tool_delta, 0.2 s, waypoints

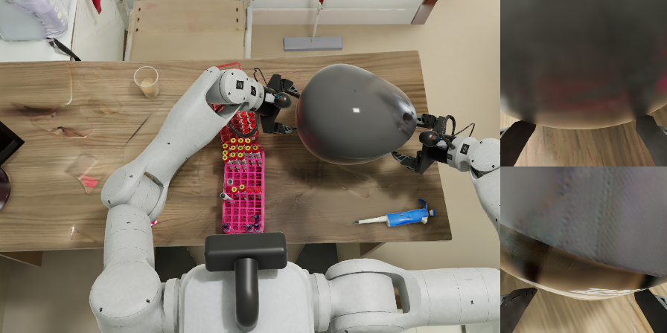R 385 1119 483, -58 64 50, 42 -29 86, 82. L 122 1108 549, 71 70 10, -16 30 -94, 82. Camera 1268, 0 94 34, 100 0 0

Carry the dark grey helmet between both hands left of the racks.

R543488509504505497500 L516500473502504501500
